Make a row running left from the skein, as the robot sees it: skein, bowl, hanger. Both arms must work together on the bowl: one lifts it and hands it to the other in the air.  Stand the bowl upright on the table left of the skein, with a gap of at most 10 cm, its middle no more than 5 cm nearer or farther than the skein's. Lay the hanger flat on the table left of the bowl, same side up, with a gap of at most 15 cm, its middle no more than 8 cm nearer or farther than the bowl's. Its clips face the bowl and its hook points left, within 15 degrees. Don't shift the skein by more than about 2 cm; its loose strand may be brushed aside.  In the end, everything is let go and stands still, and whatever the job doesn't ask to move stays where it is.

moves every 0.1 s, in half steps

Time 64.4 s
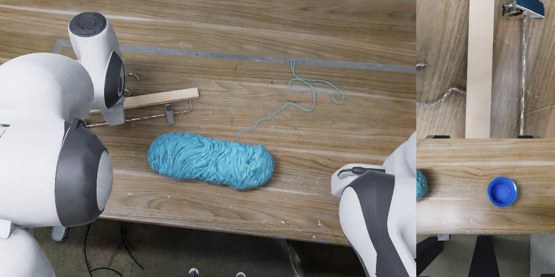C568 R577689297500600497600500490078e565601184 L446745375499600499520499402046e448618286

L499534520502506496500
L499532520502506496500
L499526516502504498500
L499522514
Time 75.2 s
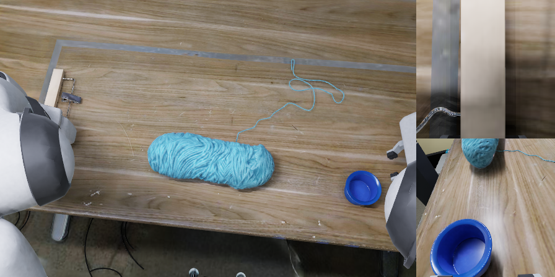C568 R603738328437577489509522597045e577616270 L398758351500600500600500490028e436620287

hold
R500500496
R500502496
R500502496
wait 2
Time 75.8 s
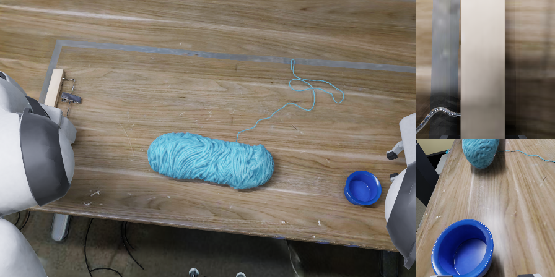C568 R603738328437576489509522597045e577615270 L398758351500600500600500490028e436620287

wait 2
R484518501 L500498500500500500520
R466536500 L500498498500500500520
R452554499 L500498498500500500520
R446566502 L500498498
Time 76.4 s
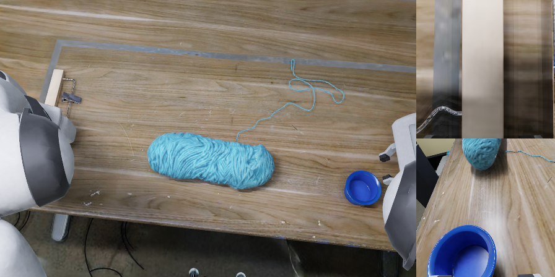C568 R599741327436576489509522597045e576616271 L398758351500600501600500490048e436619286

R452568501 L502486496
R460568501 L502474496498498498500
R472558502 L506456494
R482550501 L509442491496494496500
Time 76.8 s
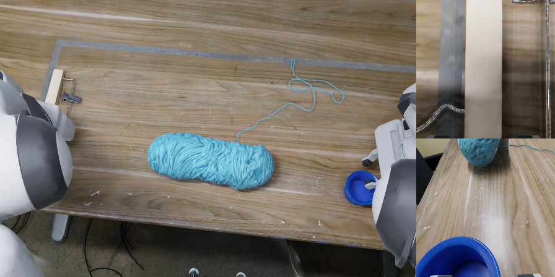C568 R592748327436576488510524597045e574617273 L398754351501600502600500492046e436618284

R492538503 L521434489494490494500
R498530504 L533432484492486495500
R502524506 L545438481489482491500
R503522508 L554446476487478489500
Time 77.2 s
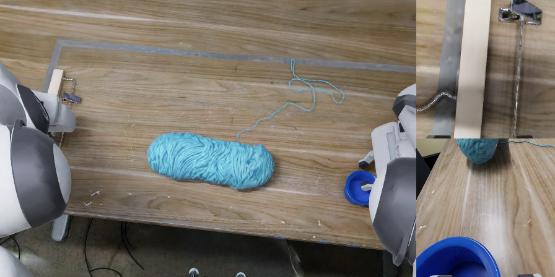C568 R591750326436576489510523597045e574618274 L403745351505600500600495500046e438612278

R502520506 L560452474487474489500
R500514504 L562456474485472487500
R500508504 L564458472485470487500
R502502506 L564460474485468487500
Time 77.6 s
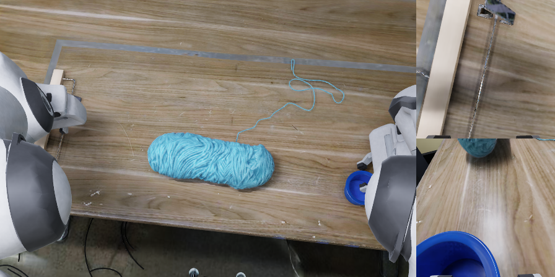C568 R591752326437577489509522597045e573620275 L413739348512599496598489515046e440608272

R502498506 L564460474487468487500
R502498506 L566460475487468485500
R502498504500502500460 L566458475489466485500
R502498500500502500460 L566458475489466483500
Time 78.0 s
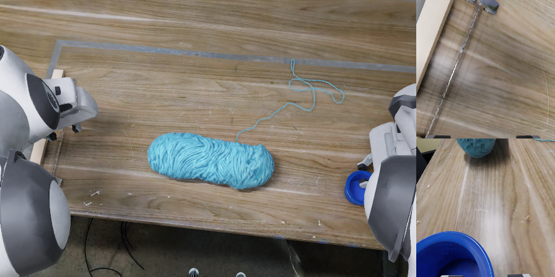C568 R591752327437577489509521597021e573620275 L422734345520598494593483532046e441604267

R502500500498502500469 L568458475489466483500
R502500498498500500490 L568458475487466483500
R502500498498500500491 L571458477487468483500
R502500498498500500491 L573458479487468485500
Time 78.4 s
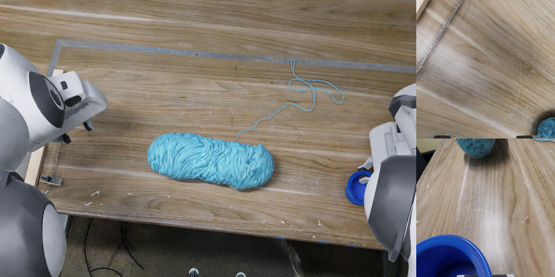C568 R591752327437577489509521597009e573620275 L432728343529596493585478548046e442601261

L573460479489468485500
L573460479489466485500
R498482498 L573458477489466483500
R496464500 L571458477489466483500
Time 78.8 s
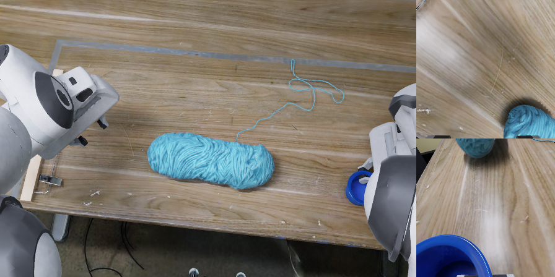C568 R591752327437577489510521597009e573619275 L442723340537593494574475563046e442599255

R486444501 L571458477489468483500
R476426502 L571458477489468483500
R456414503 L573458477487468483500
R442410502 L573456479487468483500
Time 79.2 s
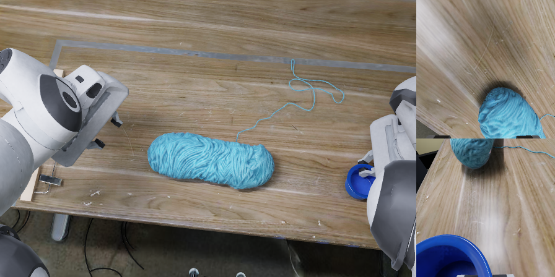C568 R589746330437577490511521597009e573616272 L452717338545589497560473575046e442597248

R428414497 L573456479489468483496
R419420494 L573456479489468483500
R415424492 L571456477489468483500
R415426490 L571458477489468485505
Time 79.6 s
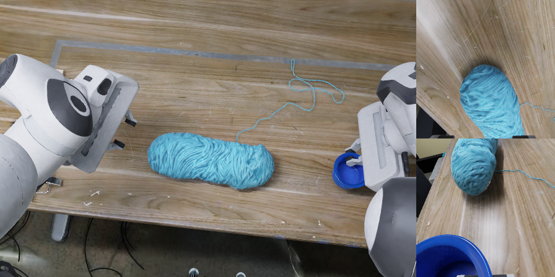C568 R578736334437577490510522597009e569611266 L462712336552585500544473586040e442596242

R415428492 L571458479489468485500
R415430492 L571458481489466485500
R417430494 L569458481491466487500
R417432494 L567460481491466487500
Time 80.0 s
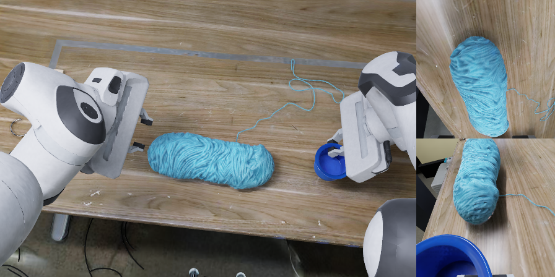C568 R566728336436576489510523597009e567607260 L472706333559581505527475593040e441595235

R417436494 L567460481491466487500
R420440496 L567460481491466487500
R418448496 L549470487493476490500
R418454496 L530482492496486494500
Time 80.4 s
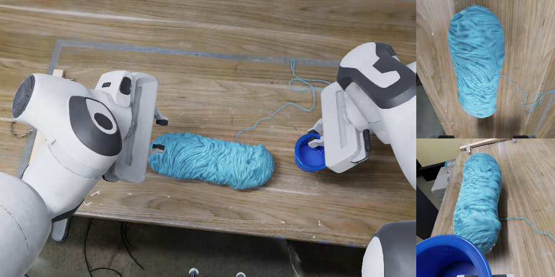C568 R554721338436576488509523597009e565605255 L481701331563577510511478597040e441595229

R414464498 L512490497498494498500
R412472500 L504496502
R408478504 L504498502
R406482508 L504498504
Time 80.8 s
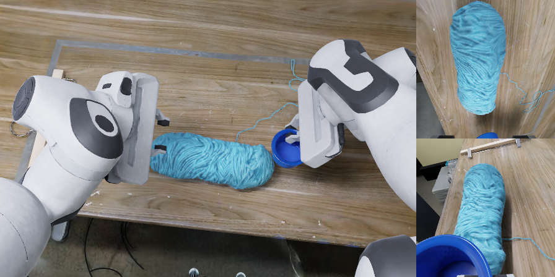C568 R541719340437577487508523597009e563604254 L482700330563577511509478597040e441595228

R405482513 L504498502
R405484517 L504498502
R405486519 L504498502
R405488523 L504498502
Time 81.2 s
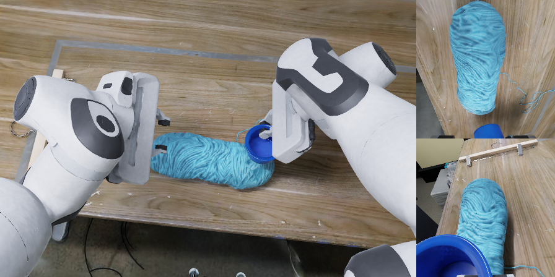C568 R528717341437577487508523597009e559604254 L482700330563577511509478597040e441595228

R405492525
R406496527
R406498527
R406498527
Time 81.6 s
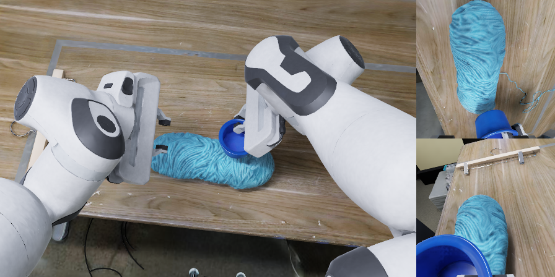C568 R514716344437577487508523597009e555605255 L482700330563577511509478597040e440595228

R410496526
R420496526
R431496523
R453496519
